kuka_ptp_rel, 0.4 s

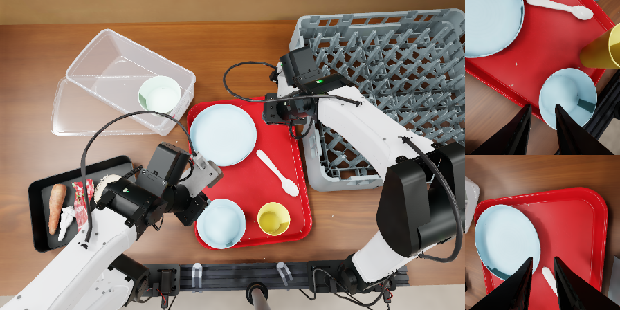R joints 19 108 76 -38 -13 21, 386 -75 101, 24 32 -91, 4 -95 -32, 27. L joints -28 64 37 -44 18 13, 175 94 113, 12 -43 -89, -71 -67 22, 30. Camera 65 29 789, 30 -1 -95, -2 -100 0

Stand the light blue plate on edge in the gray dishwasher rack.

R: PTP_REL {A1 0.61, A2 1.14, A3 -0.55, A4 0.71, A5 0.04, A6 0.24}
R: GRIP(25.7)
L: PTP_REL {A1 1.00, A2 0.99, A3 -1.18, A4 2.37, A5 0.48, A6 0.71}
L: GRIP(29.7)
